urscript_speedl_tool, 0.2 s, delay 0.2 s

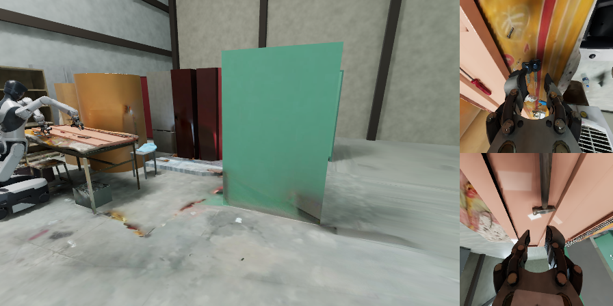R -2068 521 3010, 32 95 -3, 38 -10 92, 31. L -2624 598 3073, 4 97 22, -54 21 -81, 30. Camera 657, 0 28 96, 100 0 0

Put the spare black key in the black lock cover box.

speedl(in_tool([0.000, 0.000, 0.000, 0.00, 0.00, 0.00]), a=5) # right
rq_move(188) # right
speedl(in_tool([0.000, -0.005, 0.081, 0.05, 0.00, -0.03]), a=5) # left
rq_move(190) # left
